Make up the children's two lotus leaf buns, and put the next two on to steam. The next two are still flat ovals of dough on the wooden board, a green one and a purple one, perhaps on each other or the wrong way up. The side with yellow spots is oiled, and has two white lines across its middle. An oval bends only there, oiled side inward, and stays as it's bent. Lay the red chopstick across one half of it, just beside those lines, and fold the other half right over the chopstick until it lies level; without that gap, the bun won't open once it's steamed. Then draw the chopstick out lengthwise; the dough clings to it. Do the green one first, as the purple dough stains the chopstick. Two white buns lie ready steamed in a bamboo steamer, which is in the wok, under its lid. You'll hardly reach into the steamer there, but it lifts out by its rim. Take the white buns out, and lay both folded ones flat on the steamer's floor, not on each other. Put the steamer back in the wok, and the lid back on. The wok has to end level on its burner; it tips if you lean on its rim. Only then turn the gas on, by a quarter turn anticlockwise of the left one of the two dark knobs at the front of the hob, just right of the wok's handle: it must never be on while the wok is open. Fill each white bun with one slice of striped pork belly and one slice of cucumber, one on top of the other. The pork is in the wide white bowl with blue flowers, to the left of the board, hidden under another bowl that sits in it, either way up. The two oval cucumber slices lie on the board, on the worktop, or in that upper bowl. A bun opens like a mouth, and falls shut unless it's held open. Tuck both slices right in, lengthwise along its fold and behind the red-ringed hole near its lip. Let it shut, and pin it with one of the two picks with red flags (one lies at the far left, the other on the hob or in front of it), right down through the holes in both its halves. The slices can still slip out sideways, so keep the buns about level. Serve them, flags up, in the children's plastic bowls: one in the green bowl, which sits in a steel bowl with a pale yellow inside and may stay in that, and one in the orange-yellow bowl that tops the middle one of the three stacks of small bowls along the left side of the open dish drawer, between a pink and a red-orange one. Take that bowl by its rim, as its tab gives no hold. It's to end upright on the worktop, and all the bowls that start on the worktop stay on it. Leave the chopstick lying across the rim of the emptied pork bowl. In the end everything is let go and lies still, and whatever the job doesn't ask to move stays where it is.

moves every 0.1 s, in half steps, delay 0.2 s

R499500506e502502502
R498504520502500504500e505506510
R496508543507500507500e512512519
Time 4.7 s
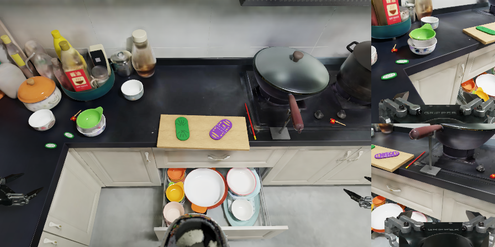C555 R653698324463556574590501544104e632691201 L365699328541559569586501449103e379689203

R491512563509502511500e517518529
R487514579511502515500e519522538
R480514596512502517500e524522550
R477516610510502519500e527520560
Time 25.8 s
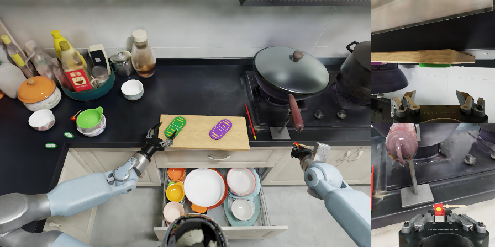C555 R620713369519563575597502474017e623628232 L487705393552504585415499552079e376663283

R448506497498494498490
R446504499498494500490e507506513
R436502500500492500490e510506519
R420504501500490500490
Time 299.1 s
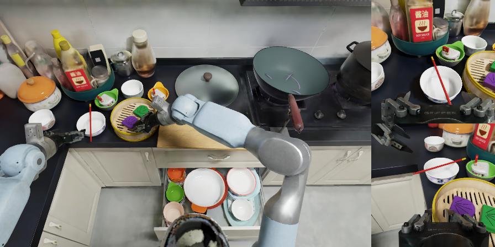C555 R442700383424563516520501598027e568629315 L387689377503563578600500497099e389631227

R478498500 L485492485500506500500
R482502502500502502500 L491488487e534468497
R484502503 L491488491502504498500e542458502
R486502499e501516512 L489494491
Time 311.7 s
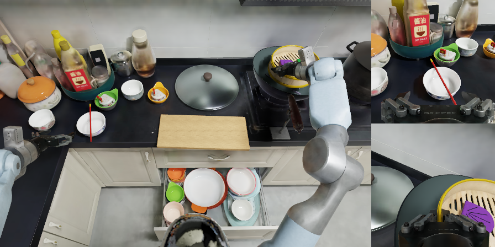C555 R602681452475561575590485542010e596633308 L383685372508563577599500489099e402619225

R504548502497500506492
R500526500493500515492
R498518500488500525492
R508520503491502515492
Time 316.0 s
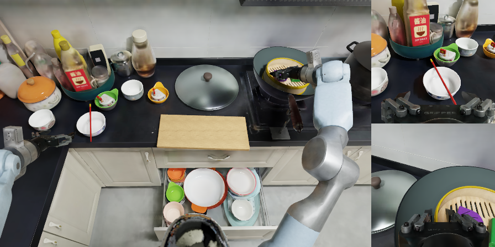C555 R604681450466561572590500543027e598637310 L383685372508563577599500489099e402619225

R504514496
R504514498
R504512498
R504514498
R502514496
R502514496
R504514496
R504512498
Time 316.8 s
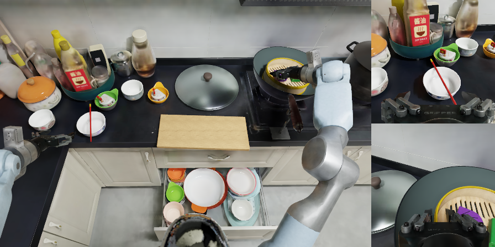C555 R604681449466561572590500543027e598637310 L383685372508563577599500489099e402619225

R504512498
R468480501500504502540
R432450502504506504540
R400430503508504505532
R400440501506506505513
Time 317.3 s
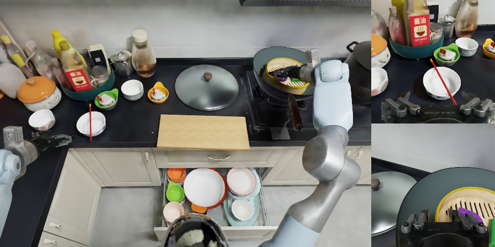C555 R598675450468559574592500540057e596633308 L383685372508563577599500489099e402619225

R412470500504504504500
R420486499502502504500
R430498500502504504500e467472489
R452502498e469480493
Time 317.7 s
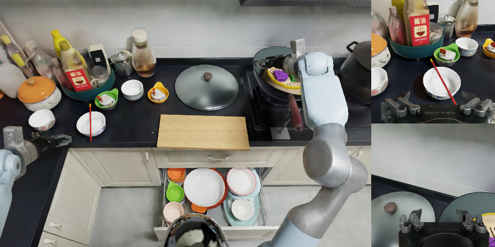C555 R581664452469553579593500537070e591624302 L383685372508563577599500489099e402619225

R454514498500502500500
R450520502502506502500
R424522501502502502500
R444518497
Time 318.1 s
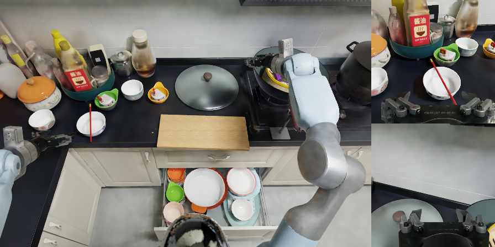C555 R570662453470549582594500534070e587621301 L383685372508563577599500489099e402619225

R456532498500502502500e510502499
R452544502504506504500e516508501
R432558498503502506500
R453552496498502502500
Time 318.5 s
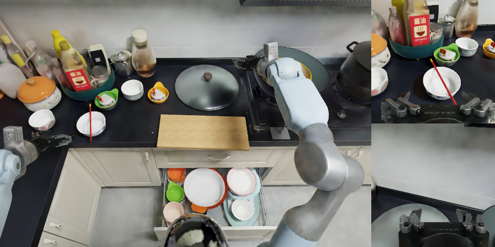C555 R558664454471544585595499532070e585619300 L383685372508563577599500489099e402619225

R468558497500502500500
R468566499504504502500e523522514
R459588495500504504500e528530522
R469570495
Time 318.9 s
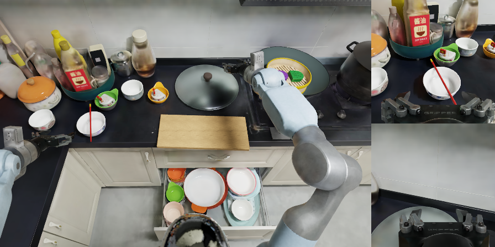C555 R550672454473540588595499530070e585621301 L383685372508563577599500489099e402619225

R471566494498500502500
R474568500502504502500
R463588495500502502500
R473570494e512528523
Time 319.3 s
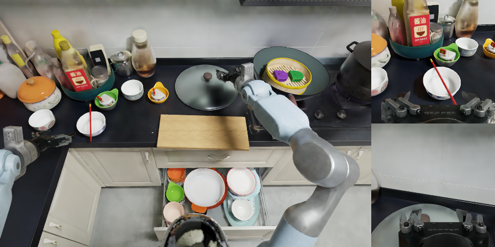C555 R544682455474537589596501528070e588625305 L383685372508563577599500489099e402619225

R482558496498502500500e516528521
R484550497
R479554494498502500500
R488546495500502500500
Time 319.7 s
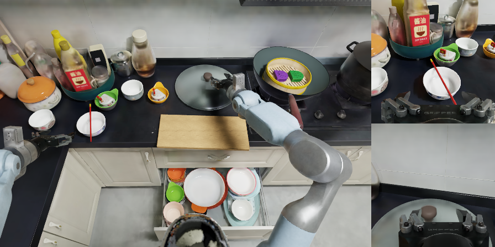C555 R539692455474535590596501527070e588629309 L383685372508563577599500489099e402619225

R490540495
R492536497
R492530497e507516511
R494528497498502500500e511518509
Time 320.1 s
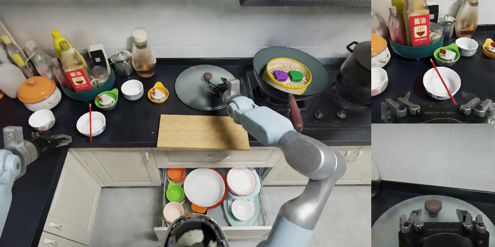C555 R537696455475534591596501527070e588631311 L383685372508563577599500489099e402619225

R498530496
R496530496
R498528496
R498524496498500500500
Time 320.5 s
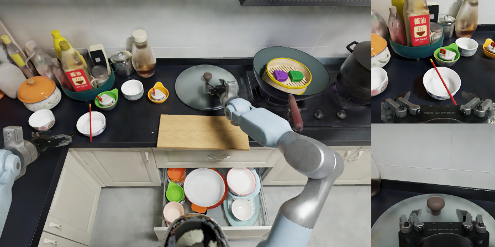C555 R535699455475533591597502526070e588633313 L383685372508563577599500489099e402619225

R500520496
R502518496
R502516496
R502516496
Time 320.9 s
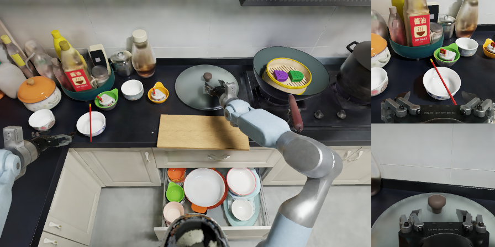C555 R535700455475533591597502526070e588634313 L383685372508563577599500489099e402619225

R502514498
R504508498
R502504500
R502504500
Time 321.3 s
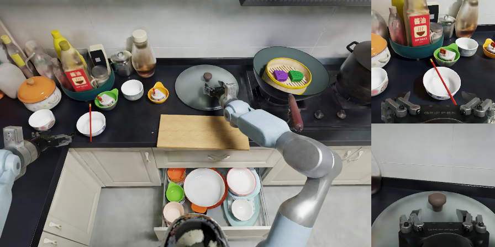C555 R534701455475533591597502526070e588634314 L383685372508563577599500489099e402619225

R502504500
R504504500
R504504500
R502502500
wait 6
R492512527
R485522554
R482518546
R487508537
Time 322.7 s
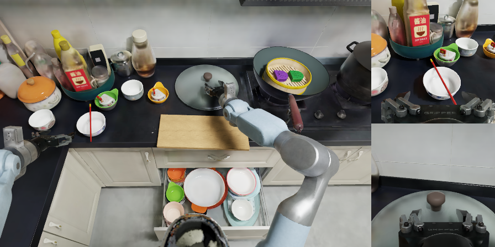C555 R533704459475534591597501526070e586637316 L383685372508563577599500489099e402619225

R487506535
R487510533e492534523
R488508529e498534520
R494504521
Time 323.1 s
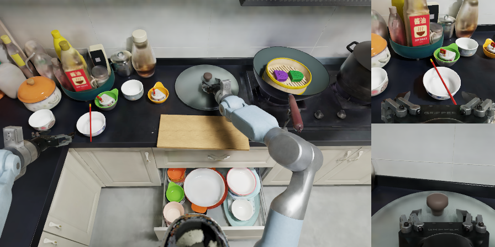C555 R531707466475534591597501526070e582642321 L383685372508563577599500489099e402619225

R497502512
R494498505502500500460
R494496503502498500460
R494496501502498500460
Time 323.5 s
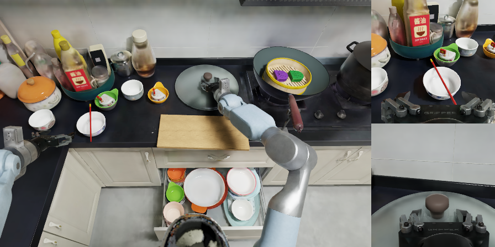C555 R531708469476534591597502525060e581646324 L383685372508563577599500489099e402619225

R496498500502500500460
R498498500502500500467
R496498500500500500467
R496498500500500500467
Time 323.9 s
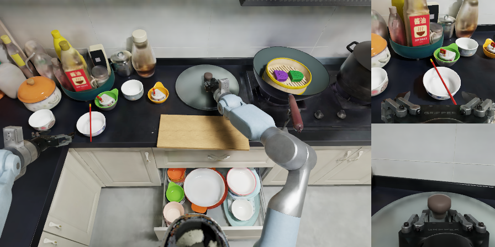C555 R531708469476533591597501525035e581646323 L383685372508563577599500489099e402619225

R496472500
R496448500
R496426502e513482487
R495408506506498501490e513482485
R497428508506500503490
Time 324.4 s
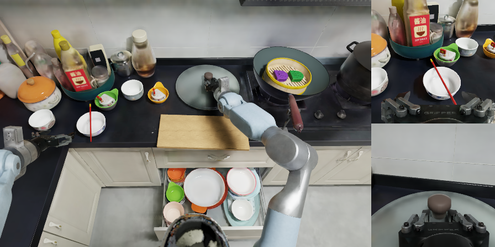C555 R531705468476537590597501526035e581644323 L383685372508563577599500489099e402619225

R499456506506500503490
R496478504
R496478504
R496478504
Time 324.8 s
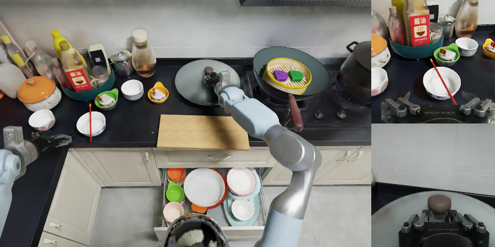C555 R531698469476535590597501526035e583641320 L383685372508563577599500489099e402619225

R496478504
R496476504
R496476504
R497430492504504502490
R498384480504508502490
R492346477506508503490
R492346477506508503490
R494358474504508504490
R492360473504508504490e505464467
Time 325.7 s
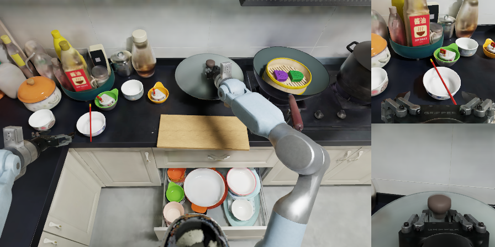C555 R532678464482536591598501519035e583633315 L383685372508563577599500489099e402619225

R506358473506510501490e511472469
R522358474506510503490
R547390482504512504490
R559420489504510504490
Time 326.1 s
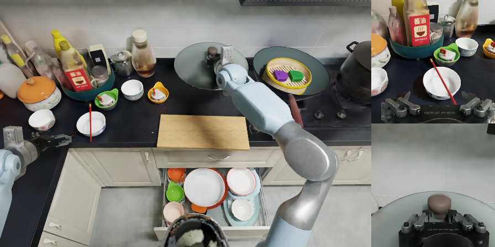C555 R533657458488537592599502512035e584627309 L383685372508563577599500489099e402619225

R567444490504510502490e532498481
R546458494504508502490e527502490
R542466496504506504490
R550476494504504504490
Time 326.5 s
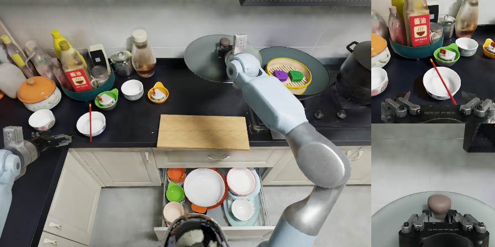C555 R546648456495537593600502504035e589625305 L383685372508563577599500489099e402619225

R576476495504508502490
R554476497504506502490
R546478496504504502490
R558478495502506500490
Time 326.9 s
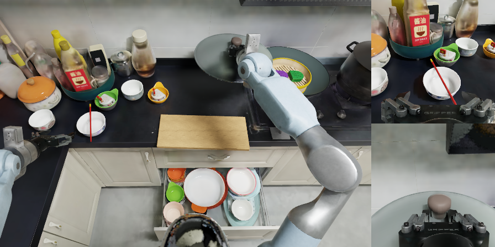C555 R557647455498537593600504500035e594626302 L383685372508563577599500489099e402619225

R578478497502508500490
R554476499504506502490
R552476497504506502490
R560476497504506502490
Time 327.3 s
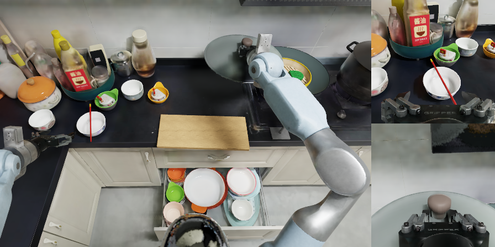C555 R569647454502538592600504496035e598626300 L383685372508563577599500489099e402619225

R578476495504508502490
R556478497504506502490
R548478500504506500490
R556478499504506500490e505492486
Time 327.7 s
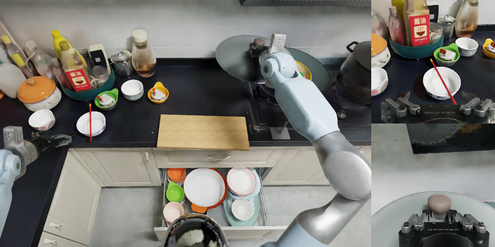C555 R581648453506539592600504491034e602627298 L383685372508563577599500489099e402619225

R578478499504508502490e509494483
R560476499506508501490
R552478503504506502490
R557484507504506502490
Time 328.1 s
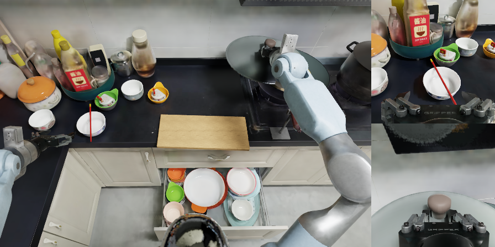C555 R593648453510539592599504487034e604628297 L383685372508563577599500489099e402619225

R579488509504508502490
R559490507504506500490
R551490510504506500490e494498503
R556494515504506502490e491500509
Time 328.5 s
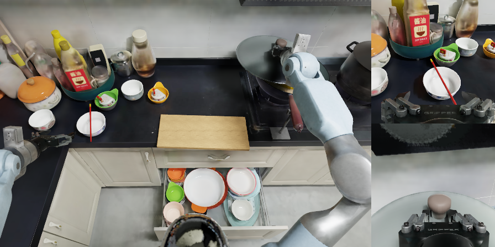C555 R605649454514539591598504483034e605629297 L383685372508563577599500489099e402619225

R576496518504508500490
R555490513504506500490
R551492514504506500490
R558494519504506502490
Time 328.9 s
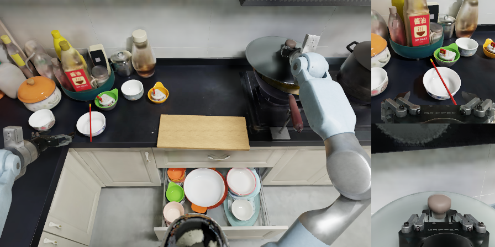C555 R616652456518539590598504479034e605631299 L383685372508563577599500489099e402619225

R574500520502508500490
R553492513502506500490
R533510509
R521532510506502499490e502506504
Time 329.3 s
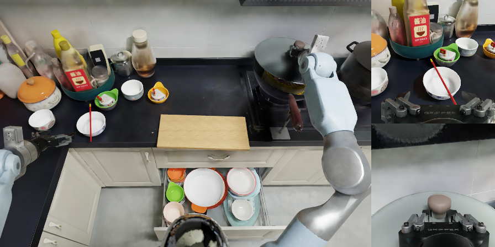C555 R628655459521540589597505475034e605634302 L383685372508563577599500489099e402619225

R517532507e500504502
R508526503
R498516504
R498524502
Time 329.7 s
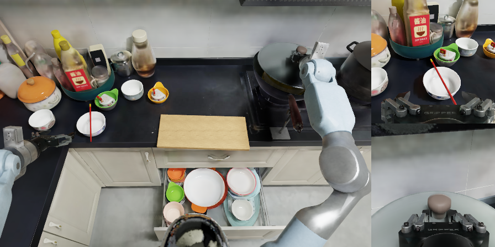C555 R631662460522539589596505474034e605636303 L383685372508563577599500489099e402619225

R500526500
R500508502
R502502502
R502500500500500500537
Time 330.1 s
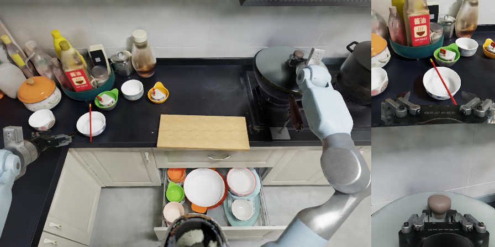C555 R630668461522538590596505474035e607637303 L383685372508563577599500489099e402619225

R502500500500500500537
R502500500500500500532
R502500500500500500514
hold
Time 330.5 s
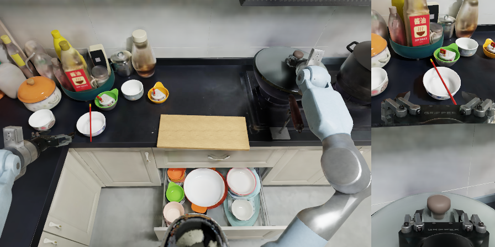C555 R630668461522539590596505474068e607637303 L383685372508563577599500489099e402619225

hold
hold
hold
R494488480
R491478463
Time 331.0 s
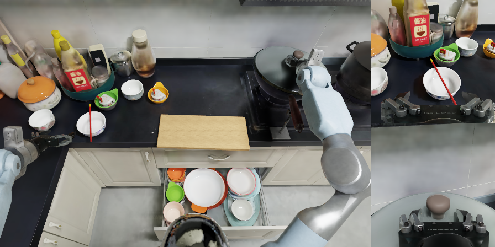C555 R630668461522539590596505474070e608636302 L383685372508563577599500489099e402619225

R488472459
R490484477
R490492481
R494490480
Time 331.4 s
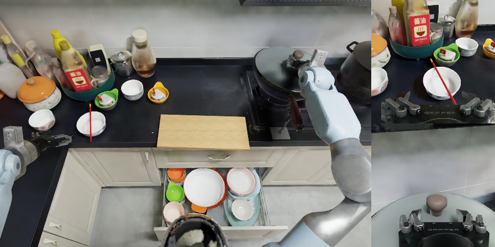C555 R629664454522539590596506474070e610633296 L383685372508563577599500489099e402619225

R494484480
R494488482
R495492486
R497492488
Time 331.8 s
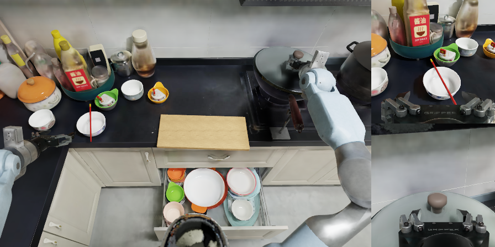C555 R628663450522539590596505474070e612632293 L383685372508563577599500489099e402619225

R497492488
R499492488
R499492490
R499494492
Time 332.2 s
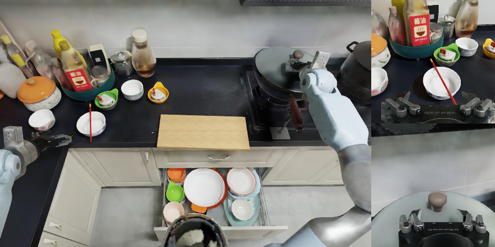C555 R627662448522539590596505474070e613631291 L383685372508563577599500489099e402619225

R500496496
hold
hold
hold
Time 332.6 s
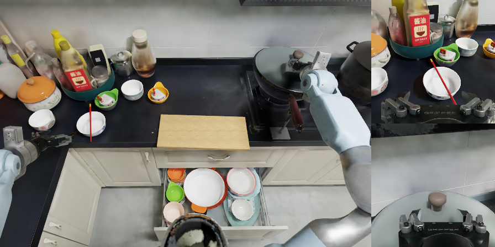C555 R627661447522539590596506474070e614630288 L383685372508563577599500489099e402619225

R518498476498498500460
R536498451494494501460
R547498440492494501460
R525498466496496500478
R519498466496494500489
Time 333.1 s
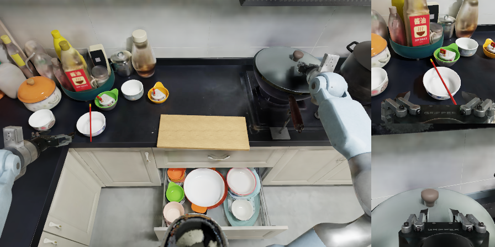C555 R634661439519542589597504477026e618630282 L383685372508563577599500489099e402619225

R528500451492492501500e510490457
R547496440492494501500e512486449
R527496466
R527500466496496500500
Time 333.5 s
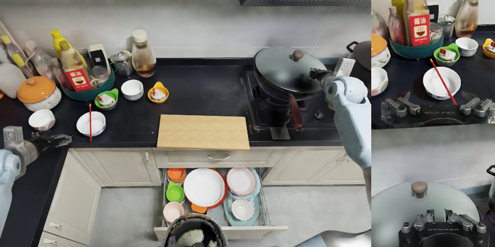C555 R640661430515546587598503481019e621630275 L383685372508563577599500489099e402619225

R532504451494492501500
R547500440492494501500e502486456
R525500466496496500500e484474477
R525510470496496498500
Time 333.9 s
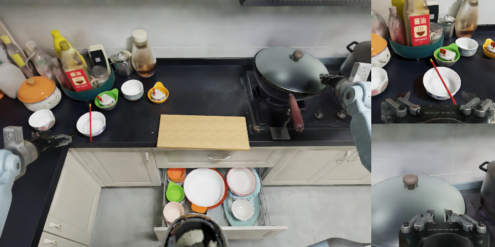C555 R646663421511550586599503485019e623630269 L383685372508563577599500489099e402619225

R529532459492492501500
R538542451488492501500e500494478
R527550462490492501500e489486489
R524556472492494499500
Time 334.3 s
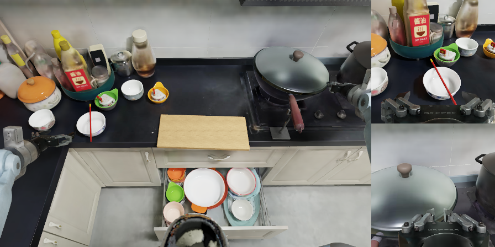C555 R651668414507555583600502490019e623628264 L383685372508563577599500489099e402619225

R518570476490494501500
R509542487494496501500e491490507
R507542489496496500500e483484510
R509556483494492499500
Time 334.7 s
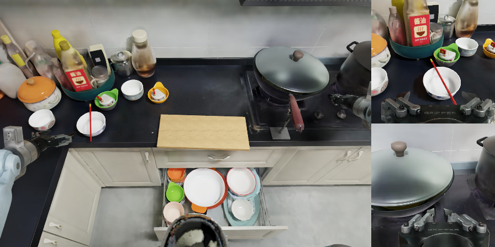C555 R656679409504559580600502494019e623628263 L383685372508563577599500489099e402619225

R516580477490492501500
R509548487494496501500
R507542487494496501500e489494515
R507554485494494501500e490494519
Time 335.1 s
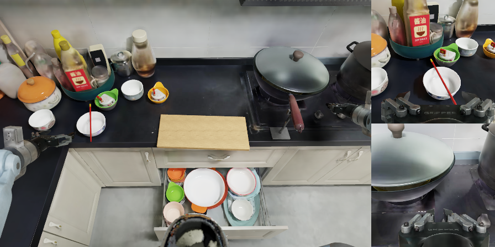C555 R658690406501563578600501498019e622627265 L383685372508563577599500489099e402619225

R516570479490494499500
R509548485494496501500
R507532491496496500500
R505532492
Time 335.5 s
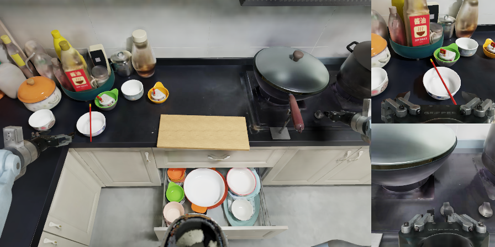C555 R660700403498566575600501502019e622628267 L383685372508563577599500489099e402619225

R507534491496498500500
R505530492496498500500e493498517
R503522494496496500500e491496517
R505518494
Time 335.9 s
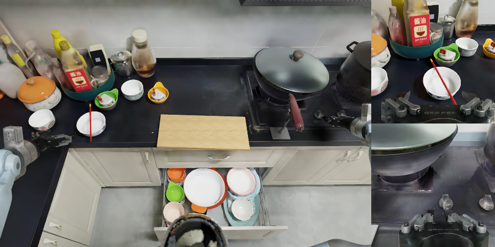C555 R661705401496568573600501504019e623629269 L383685372508563577599500489099e402619225

R504512498
R502512498
R502512496498498500500
R502514496
